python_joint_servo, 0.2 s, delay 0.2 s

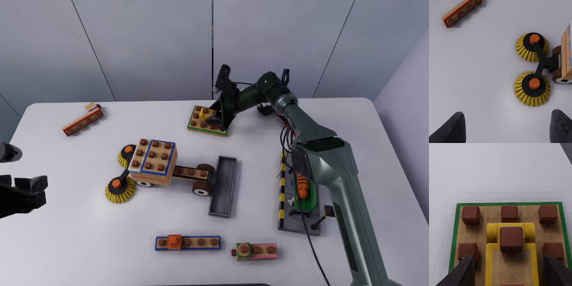R joints 12 159 -139 48 61 -83, 548 -33 41, 16 70 -70, 97 -23 -1, 45. L joints -2 37 -41 1 52 -1, 210 295 277, 70 -5 -72, -5 -100 2, 59. Camera 2 -33 704, 55 -1 -83, -2 -100 0
right.servo_j([0.217, 2.775, -2.418, 0.830, 1.065, -1.457])
right.gripper.move(0.045)
left.servo_j([-0.033, 0.647, -0.711, 0.015, 0.909, -0.026])
left.gripper.move(0.059)

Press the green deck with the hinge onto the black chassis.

right.servo_j([0.227, 2.773, -2.419, 0.808, 1.049, -1.437])
right.gripper.move(0.001)
